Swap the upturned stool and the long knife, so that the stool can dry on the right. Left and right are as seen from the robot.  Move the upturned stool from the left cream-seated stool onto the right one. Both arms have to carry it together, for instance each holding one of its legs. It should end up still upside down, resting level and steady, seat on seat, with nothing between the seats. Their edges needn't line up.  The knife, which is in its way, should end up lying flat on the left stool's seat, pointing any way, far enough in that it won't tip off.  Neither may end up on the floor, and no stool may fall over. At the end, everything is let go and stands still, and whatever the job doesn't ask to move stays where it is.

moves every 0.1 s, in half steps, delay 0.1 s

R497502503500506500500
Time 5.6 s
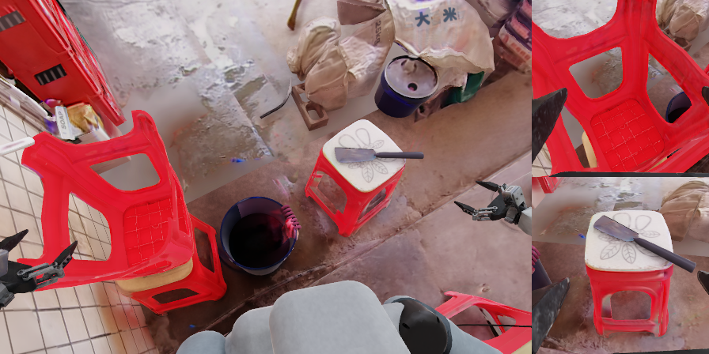C569 R649730326449557564578500563102e650700196 L397656280517557580598502478101e461603175

R494506507498510502500
R487510513495520503493
R483516521493530505493e484494470
R470522526491542504487e480498463
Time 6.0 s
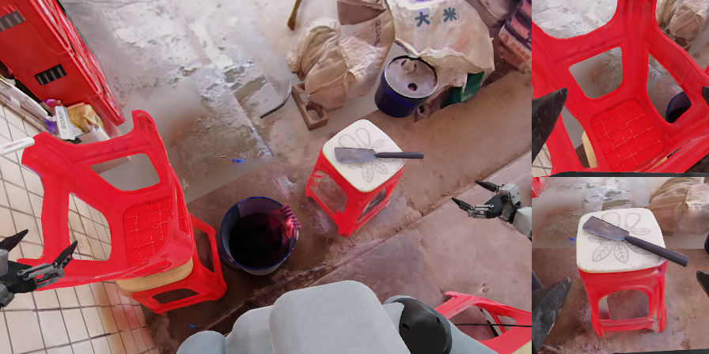C569 R649732329456558569585502552098e649701194 L397656280517557580598502478101e461603175

R465532527487550505491
R453532528487550505486
R453528537488554506490e516416493
R457544529480558506485e528424521
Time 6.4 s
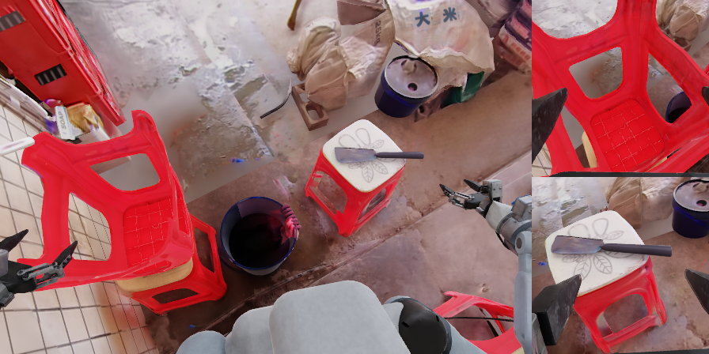C569 R645736336480561577598510517083e646699190 L397656280517557580598502478101e461603175

R456548531480562506490e539458554
R451550534480566508486e551470593
R447552533477570509490e562472635
R447560537475574509488e565468685
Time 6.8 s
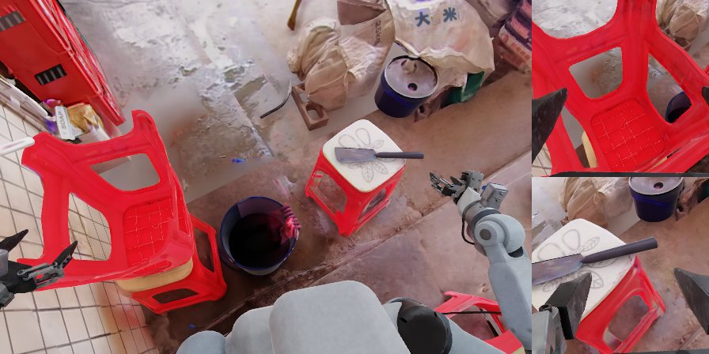C569 R641741344506566575597514480067e653690200 L397656280517557580598502478101e461603175

R444566541474574508493e558462728
R442572550474572508494e534452762
R445566562478564507500e499446762
R459558573485556505500
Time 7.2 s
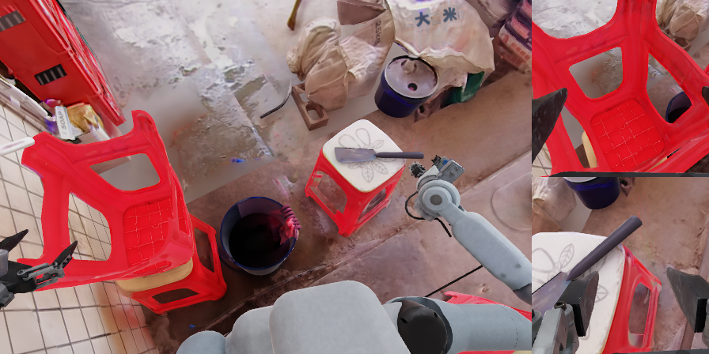C569 R632752354533577554574514435057e660683240 L397656280517557580598502478101e461603175

R470558577487554505500
R471558584487554503500
R475556583487558503500e396476669
R476554581489556504500e387490647
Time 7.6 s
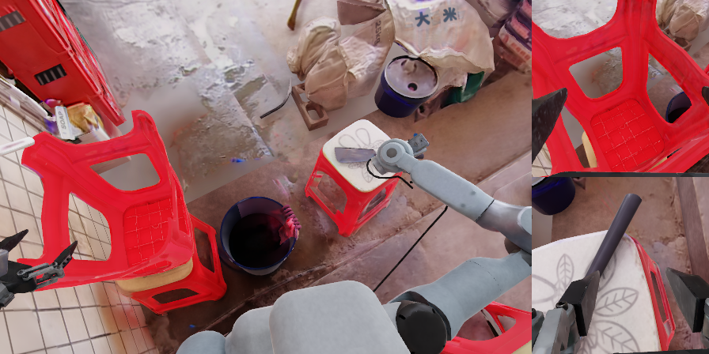C569 R621766370546585526538507408056e644678284 L397656280517557580598502478101e461603175

R486544583489554502500
R487542567491548502500
R490536555493540503500
R496524534496526501500e440536540
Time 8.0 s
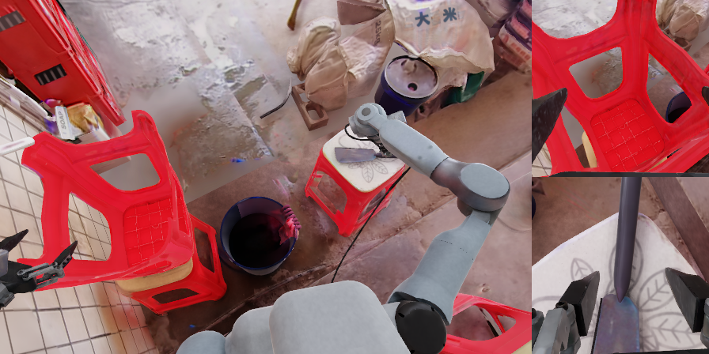C569 R617774384550587504506501400056e625680305 L397656280517557580598502478101e461603175

R499514522498516500500e462524524
R500510508498508502500
R500504502
hold
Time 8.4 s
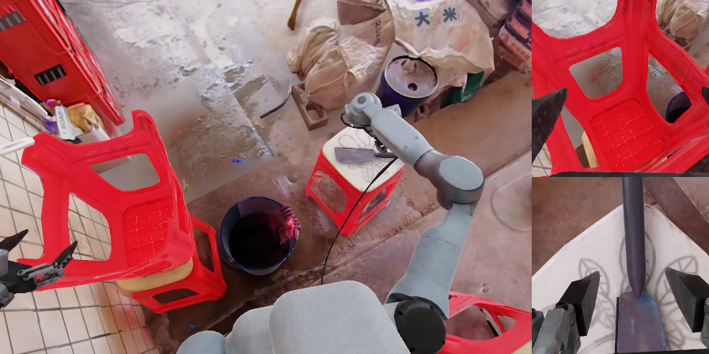C569 R616776387550587500500500400056e618683310 L397656280517557580598502478101e461603175

hold
hold
R507510495
R512518494
R525538491
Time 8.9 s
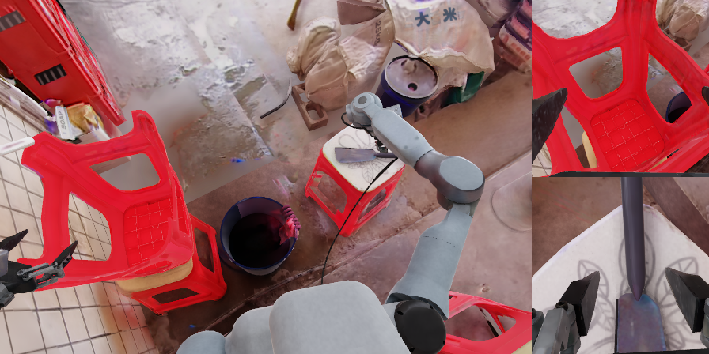C569 R618778386550587500499500400056e619685309 L397656280517557580598502478101e461603175

R533552489
R540558486e516546485
R535554489500502500500e511546486
R525550491
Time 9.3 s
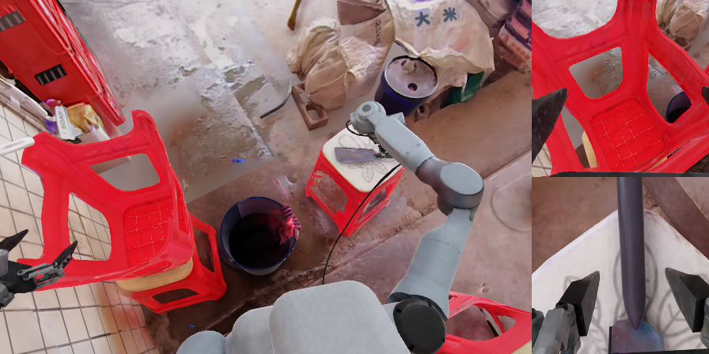C569 R624788384550587500499500400056e621690308 L397656280517557580598502478101e461603175

R523540497
R516526500
R510516500
R502506500500500500460
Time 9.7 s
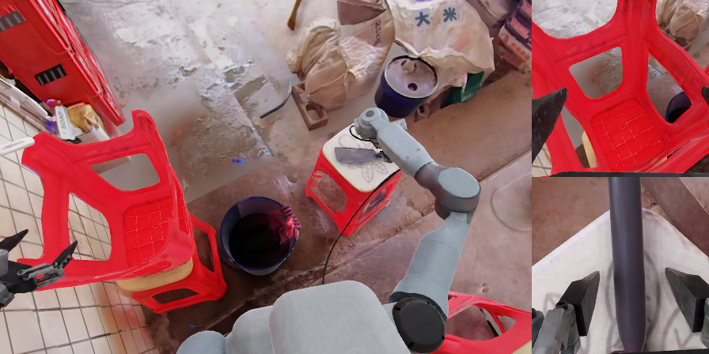C569 R628794384550587499499500400056e621694307 L397656280517557580598502478101e461603175

R500502502500500500460
R498500502500500500460
R498502500500500500473
R498502500500500500477
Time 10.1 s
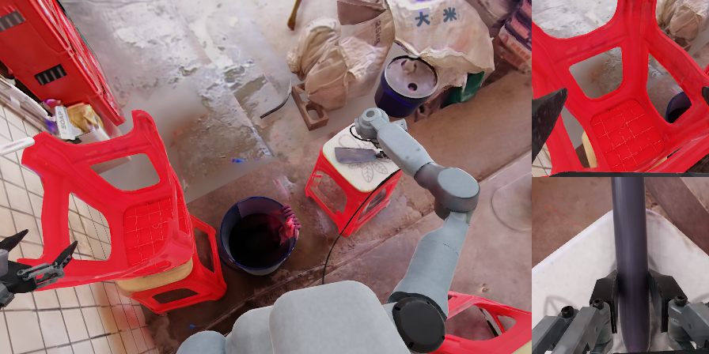C569 R628794384550587500499500400024e621694307 L397656280517557580598502478101e461603175

R498502500500500500477
R498502500500500500477
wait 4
R498496500
R498490500
R497476497
R496462499500498500490
R482450500502490500490
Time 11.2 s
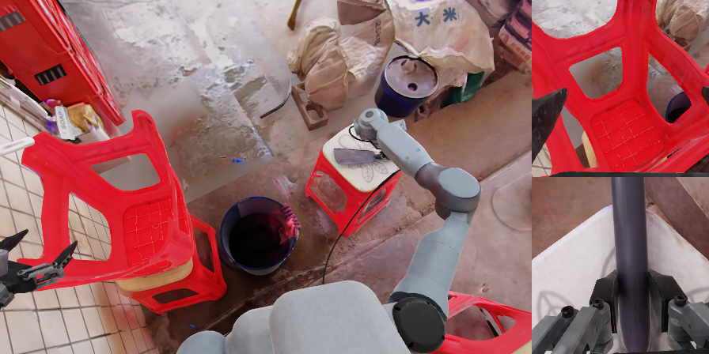C569 R627792382549587498499499400024e623693306 L397656280517557580598502478101e461603175

R462448494504480499490
R431458478504468501490
R409466467502460500490
R389474457502450500490
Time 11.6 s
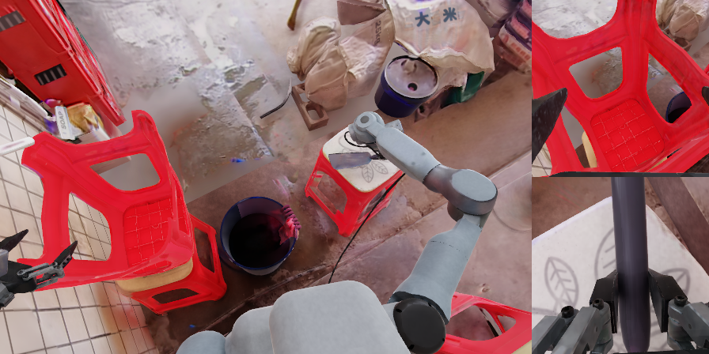C569 R615785377549587509518500402024e627688303 L397656280517557580598502478101e461603175

R377480454502446500490
R374482449502444500490
R374482451504444501490e495466505
R374482449504444501490e487462511
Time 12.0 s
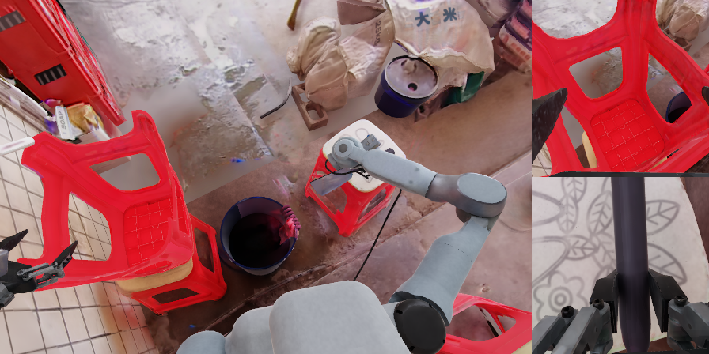C569 R591783367542587527554500416024e629685302 L397656280517557580598502478101e461603175

R376480450502444498490
R374484451502444500490
R374488451504444501490
R376498452504446501490e454478531
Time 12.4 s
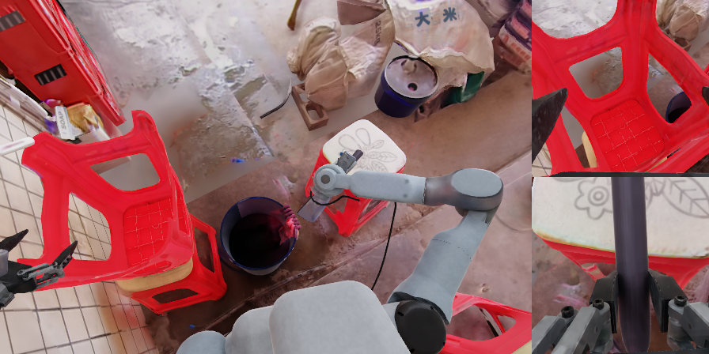C569 R566781356529586542582501443024e624680306 L397656280517557580598502478101e461603175

R376506450502446500490e443476536
R381514453502446498490
R383522453502448498490
R382532449502448500490
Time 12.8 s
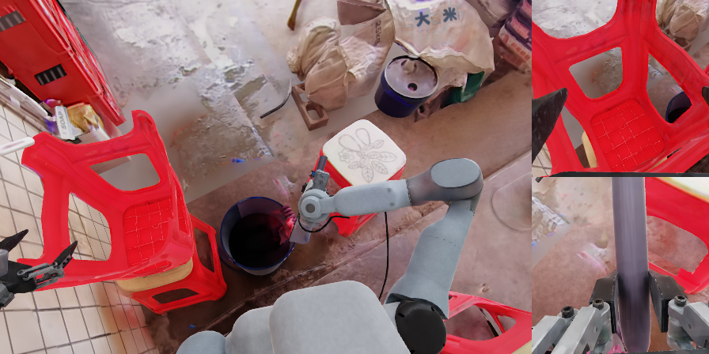C569 R541785346511586550597501477024e612679313 L397656280517557580598502478101e461603175

R383536447502448500490
R389536448502450500490e417502531
R390536453502452500490e414500528
R404536464502456498490
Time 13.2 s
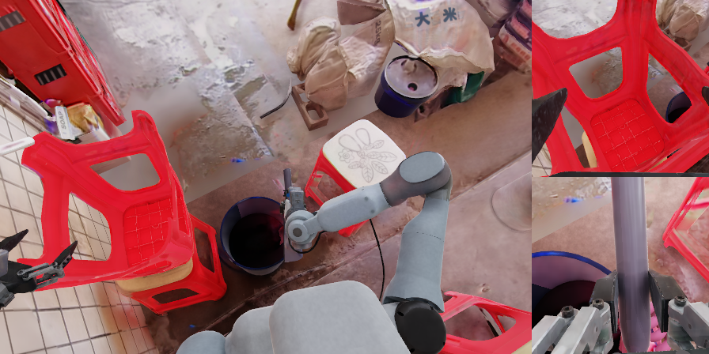C569 R517794334492586551599501514024e597682318 L397656280517557580598502478101e461603175

R410538470502460498490
R423546470502466498490
R428546474502470500490
R437546480502472500490
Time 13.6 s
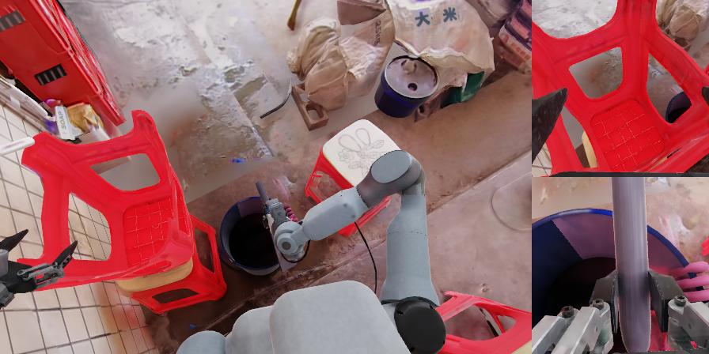C569 R500803326479585547592501539024e584686321 L397656280517557580598502478101e461603175

R440544483502474500490
R452538487502480498490
R459530491502482500490
R472518498502488500490
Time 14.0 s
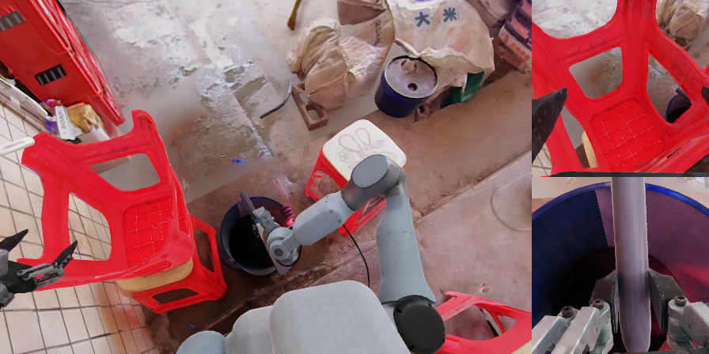C569 R490811322472585544585501552024e576691321 L397656280517557580598502478101e461603175

R485508503502494500490
R491500504
R494496507
R496496507
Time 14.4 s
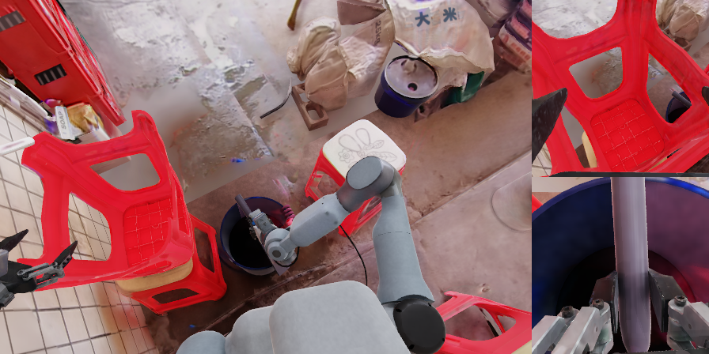C569 R488813321471585543583501556024e573692321 L397656280517557580598502478101e461603175

R496496507
R496494507
R496494507
R496494507
R499496506
R499496504
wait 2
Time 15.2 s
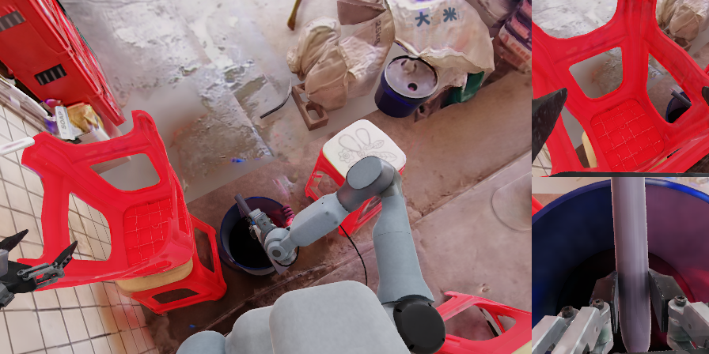C569 R487813322470585543583500556024e573693321 L397656280517557580598502478101e461603175

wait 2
R498512502
R493524505
R490544506
R491558504
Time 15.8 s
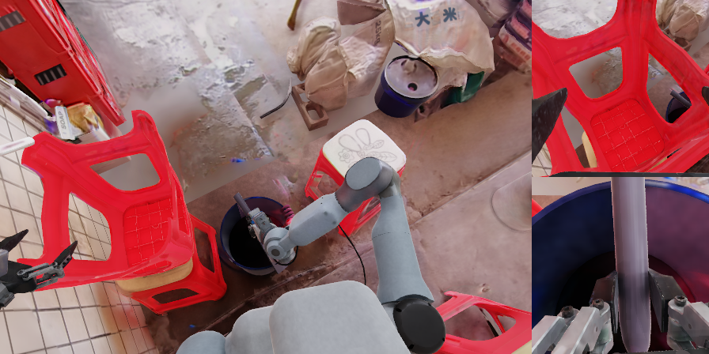C569 R486816323470585544583501556024e572695321 L397656280517557580598502478101e461603175

R495546503
R500530502
R498514500
R500508498
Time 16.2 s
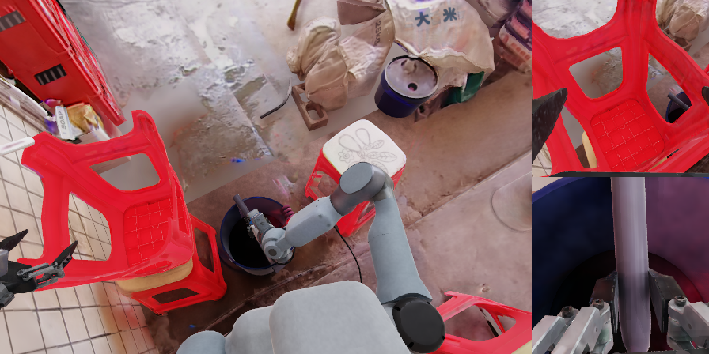C569 R485822324470585544583501556024e570699320 L397656280517557580598502478101e461603175

R501504496
R501504496
R501504496
R501504496
R501504496
R500504498
hold
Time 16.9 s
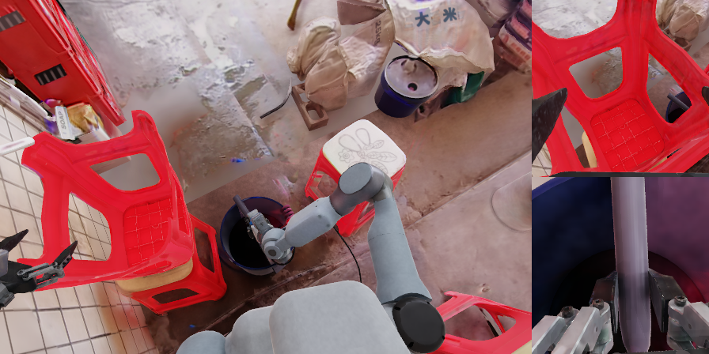C569 R485823324470585543583500556024e570699320 L397656280517557580598502478101e461603175

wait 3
R500500500500500500514
R500500500500500500505
hold
hold
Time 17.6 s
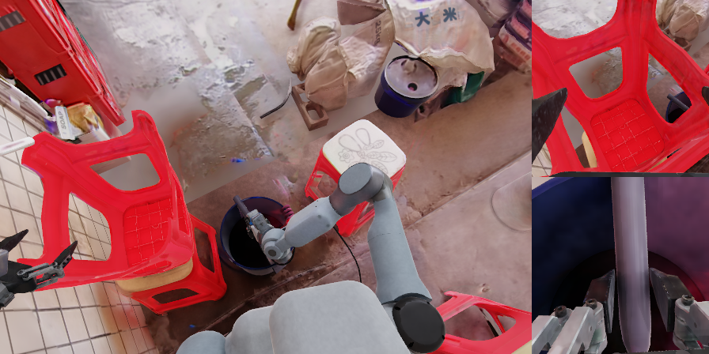C569 R485823324470585544583501556029e570699320 L397656280517557580598502478101e461603175

hold
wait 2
R503494497500500500508
R506488493500500500508
R511472486500500500514 Le482524463
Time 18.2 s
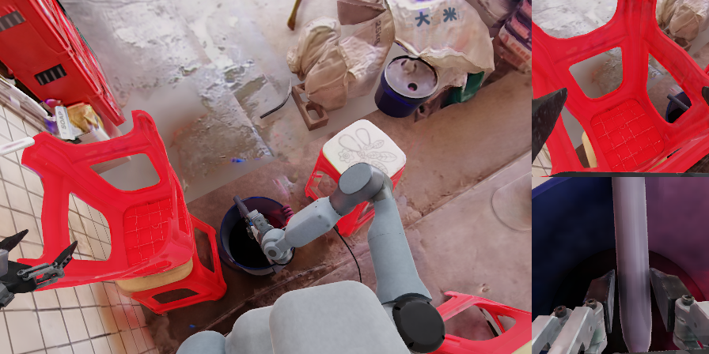C569 R485822323470585543583501556035e570698320 L397656280517557580598502478101e461604174

R514460483500500500510 Le476530454
R515444479504498499508 L503494503
R517432479506496499500
R511416488515486499505 Le477528464
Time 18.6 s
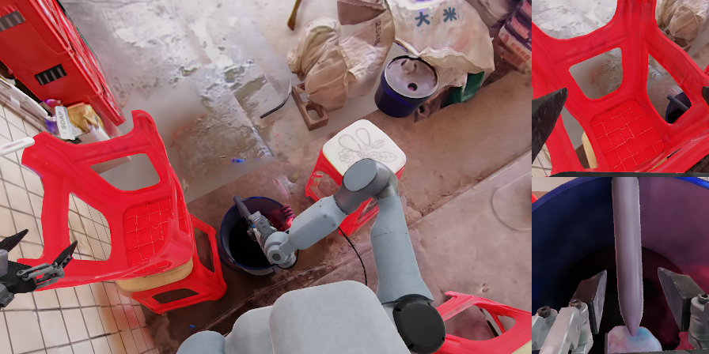C569 R488812319470584545582498557046e572692321 L397656280517557580598501478101e458607170

R508404502525480499500 Le473534455
R504394517535472498508e514440503 L502496502
R500388527542464495506e524442501
R500386535544462496510 Le480526471
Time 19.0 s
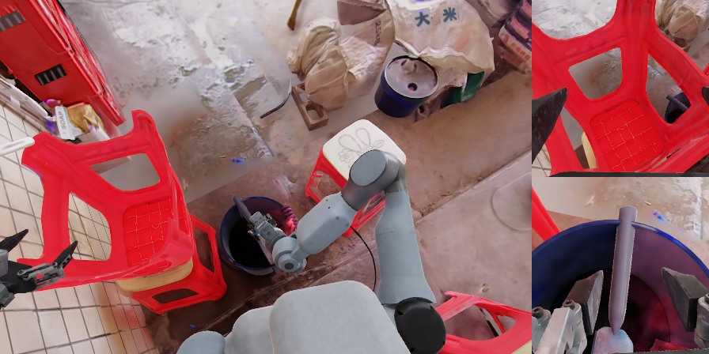C569 R488794322462574556572485568052e574681322 L397656280517557581598501478101e456610166

R498384538546462496507 Le475530466
R501384541550462495510e541430491 L502496500
R499382541550460495507e558438486
R499388533548464494511
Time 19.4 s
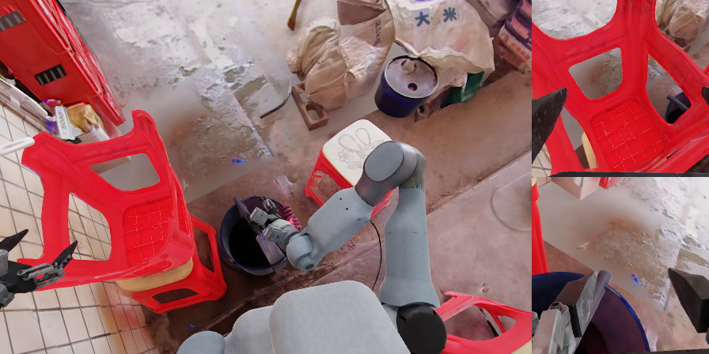C569 R486766330444551565546454576064e579665320 L397656280517557580598502478101e454613163

R492386527548462494508 Le481524477
R481390502548462494512e535436479 L493504503500496500495e481524477
R476392488550464495508e535450479 L488502506502494498495
R463398457548462496513 L476514507499486496481
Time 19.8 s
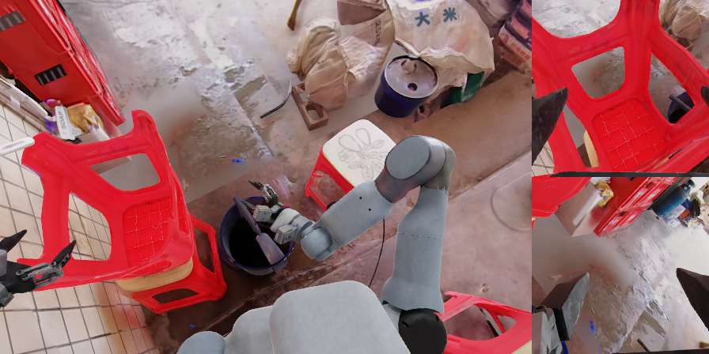C569 R482746332428532562526430566076e585653317 L396656280515557581598502480099e452615161

R452398440548462496509 L463522508499478494484
R444400428548460494513e498452481 L449530509497470493468
R443400426550460495509e511456478 L441534507498464491476e502500500
R441404442546464498511 L438538494498460491472e509500496
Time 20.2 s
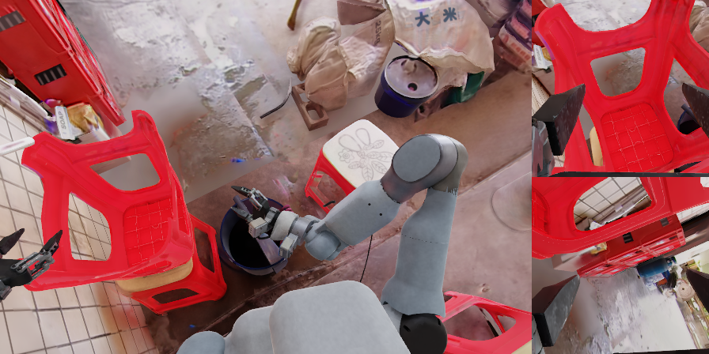C569 R469723318411513545506408538092e583641312 L384660283500556583600497502065e453614161

R434414448544464497507 L441540481498460491483
R427430469544468497507e488466481 L442538458496458491487
R423442485541470499500e495488493 L442540446496458491494
R433458506531478501500 L451536446498464491500
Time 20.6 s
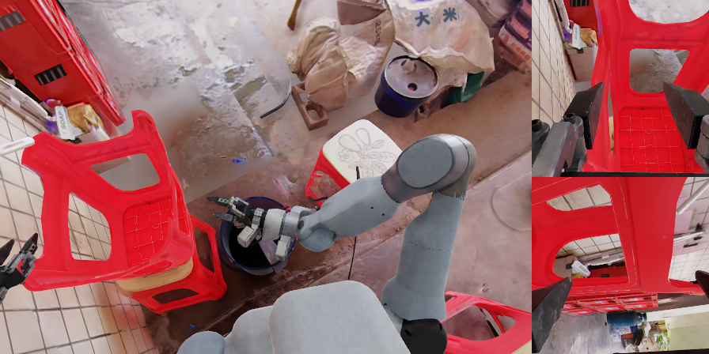C569 R457710309403506525498401513100e581633308 L373666278482557580596492528047e456613161

R440472511523484499500 L464532451497472493500
R459484509515490499500e502516509 L477520464499480496500
R474486506510494500500e523530517 L487514477498488498500
R492494508 L497508487
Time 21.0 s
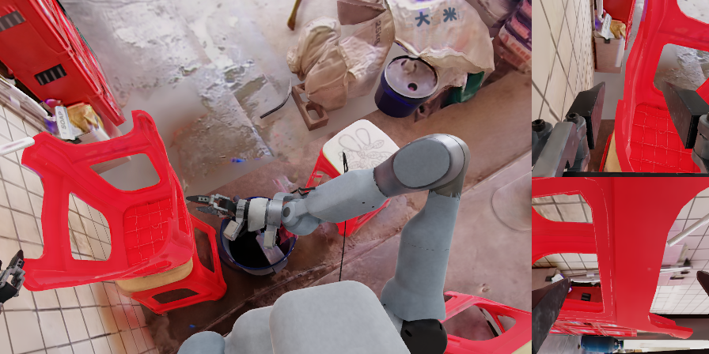C569 R446705310401503515496400497101e579634308 L366671270469558576588488545046e461612161

R497496503 L499504494
L501502496
L501502496
L501502496
L501502496
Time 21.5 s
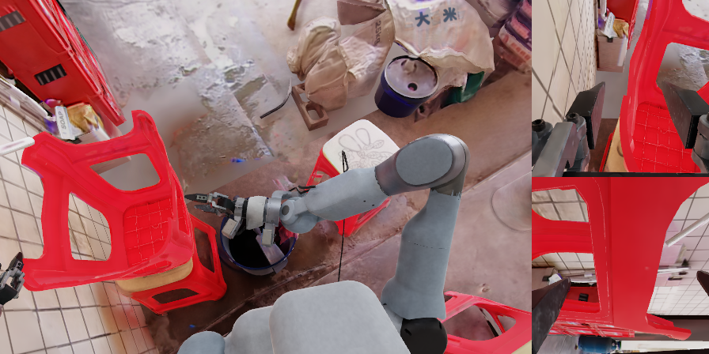C569 R446705310401503515497400497101e581635309 L365671270469558575588488546046e461612161

hold
hold
hold
hold
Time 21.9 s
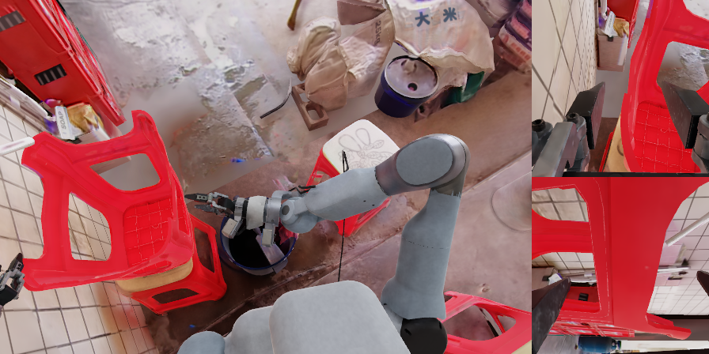C569 R446705310401503515497400497101e581636310 L365672269469558575588488546046e461613161

R492498498 L500504502
R486498497 L498508502
R470498495e498528516 L495518505
R458500497e495540521 L493528511
R450496503 L497536516
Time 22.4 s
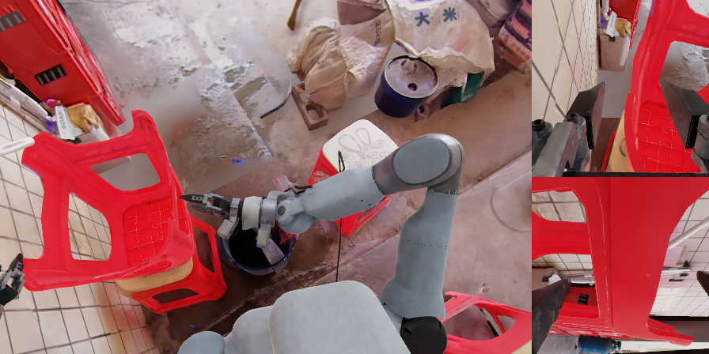C569 R440705310401503515496400497101e579639311 L364674270468558575588489546046e460613161

R448498503 L496538518499502496500
R450500505e482538518 L498538518
R454500506e489546520 L497532516e472510496
R468498507 L499524512e479512491
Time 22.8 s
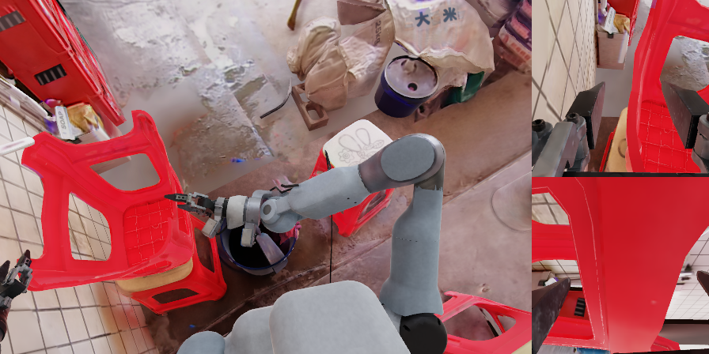C569 R431705311401503515496400497101e575645315 L363680272469559574588488546046e455613161

R477498503 L502514511
R488502499500500500460e500520508 L503506507500500500460
R494502499500500500460e506518508 L501504504502500500460
R500500500498500500460 L503502505502502500465
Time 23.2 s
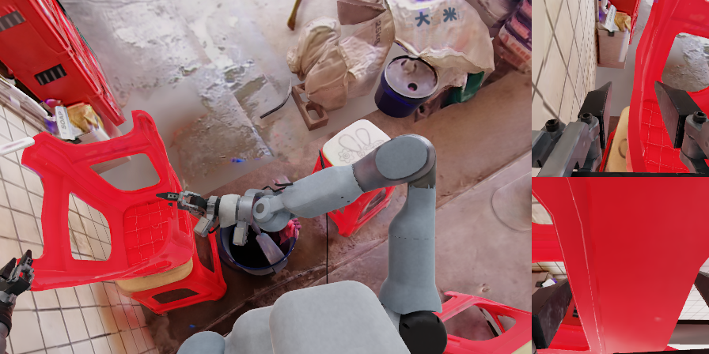C569 R428706311401504515496400497076e574649316 L364682274469559575588488546015e453614161

R500492500500500502460 L498502500500500500484
R500494500500500502460 L496502499500500500487
R500494500500500502460 L496502499500500500487
R500494500 L496502499500500500487
